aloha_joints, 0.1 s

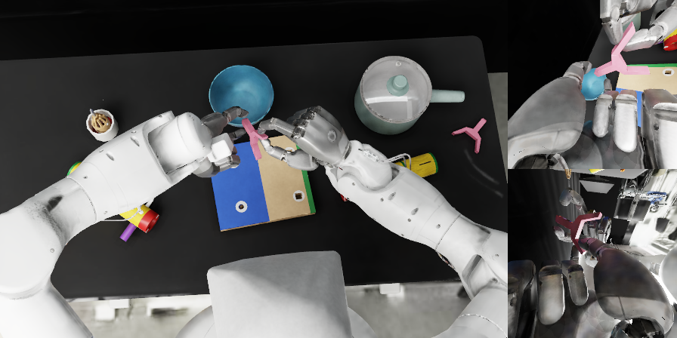R joints 57 -47 18 91 -96 -43 25, 471 -21 245, 30 92 -26, -69 2 -73, 4, tips -47 -86 192, -46 -96 191, -30 -76 98, -10 -80 92, 9 -86 81. L joints 117 -31 -35 92 76 -38 -24, 512 7 206, 42 -86 -30, -38 13 -92, 41, tips -48 72 195, -48 121 195, -25 80 97, -5 82 91, 13 87 82. Camera 124 27 1283, 26 -3 -96, -11 -99 0
[2.040, -0.533, -0.608, 1.598, 1.327, -0.662, -0.420, 0.41, -0.048, 0.072, 0.195, -0.048, 0.121, 0.195, -0.025, 0.080, 0.097, -0.005, 0.082, 0.091, 0.013, 0.087, 0.082, 0.994, -0.829, 0.311, 1.590, -1.669, -0.756, 0.433, 0.05, -0.047, -0.086, 0.192, -0.046, -0.096, 0.191, -0.030, -0.076, 0.098, -0.010, -0.080, 0.092, 0.009, -0.086, 0.081]

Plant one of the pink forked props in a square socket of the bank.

[2.040, -0.533, -0.608, 1.598, 1.327, -0.662, -0.420, 0.73, -0.053, 0.061, 0.196, -0.053, 0.134, 0.197, -0.025, 0.080, 0.097, -0.005, 0.082, 0.091, 0.013, 0.087, 0.082, 0.994, -0.829, 0.311, 1.590, -1.669, -0.756, 0.434, 0.00, -0.047, -0.086, 0.192, -0.046, -0.097, 0.191, -0.030, -0.076, 0.098, -0.010, -0.080, 0.092, 0.009, -0.086, 0.081]
